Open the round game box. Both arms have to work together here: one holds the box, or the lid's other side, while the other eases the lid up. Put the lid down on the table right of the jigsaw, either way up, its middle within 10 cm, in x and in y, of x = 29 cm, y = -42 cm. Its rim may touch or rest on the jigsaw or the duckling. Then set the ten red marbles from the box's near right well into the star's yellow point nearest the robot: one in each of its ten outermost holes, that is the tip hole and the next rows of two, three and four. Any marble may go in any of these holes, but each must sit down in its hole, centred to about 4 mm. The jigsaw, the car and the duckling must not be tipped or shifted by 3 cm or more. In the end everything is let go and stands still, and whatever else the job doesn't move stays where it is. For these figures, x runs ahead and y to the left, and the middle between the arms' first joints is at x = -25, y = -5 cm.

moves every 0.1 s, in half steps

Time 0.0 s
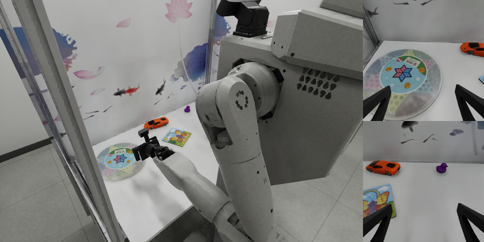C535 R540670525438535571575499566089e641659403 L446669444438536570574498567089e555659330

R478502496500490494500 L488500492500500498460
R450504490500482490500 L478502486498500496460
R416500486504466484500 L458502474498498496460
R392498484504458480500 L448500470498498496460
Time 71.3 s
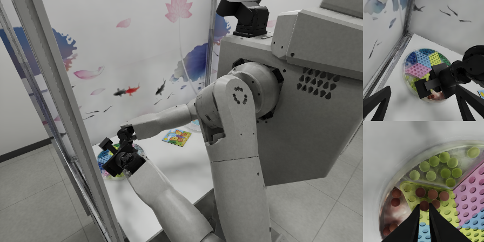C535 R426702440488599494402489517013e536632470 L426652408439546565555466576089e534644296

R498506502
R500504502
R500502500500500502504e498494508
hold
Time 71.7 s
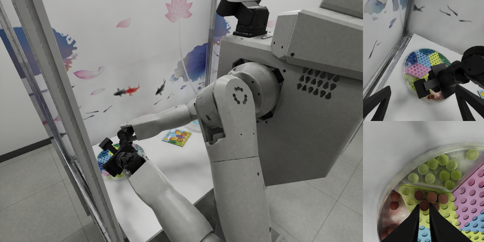C535 R425703439487599493402489517014e536632470 L426652408439546565555466576089e534644296

R502502506
R500498504
hold
hold
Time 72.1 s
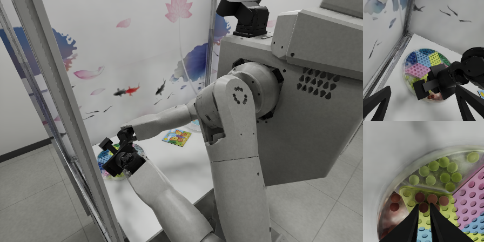C535 R425703439487599493402488517016e536632470 L426652408439546565555466576089e534644296

R500500500
hold
R502500506
R506500512500502498500
R506496510
R504494506
R500488502
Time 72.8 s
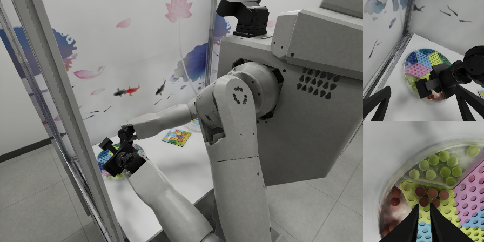C535 R426702441487599493402489517016e536631471 L426652408439546565555466576089e534644296

R500484500
R508484506502490500494
R518486514502482502494
R534490532506466502500
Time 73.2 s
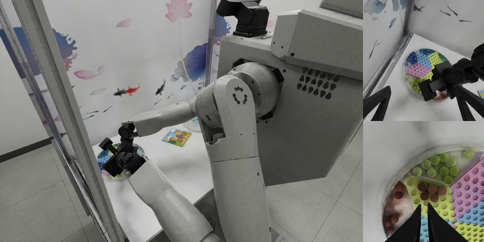C535 R427698441487599493401487508009e538630476 L426652408439546565555466576089e534644296

R550498544508454502500e538486576
R556502552508450502500
R552500556508452504500
R540506542506464504500
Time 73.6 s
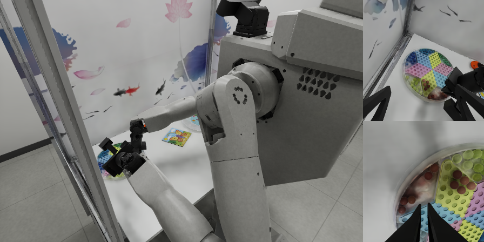C535 R438698449487599493404486474009e545628489 L426652408439546565555466576089e534644296

R528512530504474504500
R516520512502486500500
R508522494
R498520486
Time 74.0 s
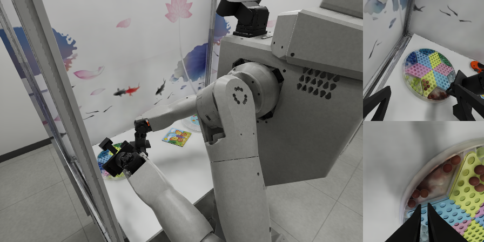C535 R441701452487599494407486466009e548628493 L426652408439546565555466576089e534644296

R498520486
R502520494e504518484
R502520496e506518486
R504518494
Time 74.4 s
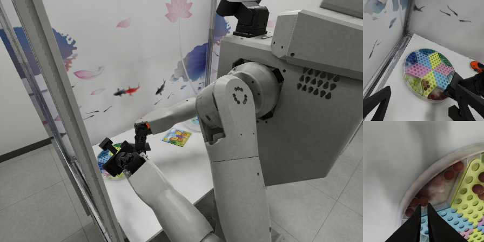C535 R441705451487599494407486466009e548630490 L426652408439546565555466576089e534644296

R502510496
R500504498
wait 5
R500506498502502500500
R500510496
